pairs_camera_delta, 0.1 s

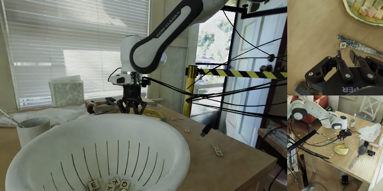R -51 110 619, -2 97 25, 96 9 -26, 30. Camera 291, 2 -97 -23

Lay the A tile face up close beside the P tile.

position x=-2 y=+12 z=+4 rotation rx=-1.3 ry=-0.5 rz=-0.3 grip=-1
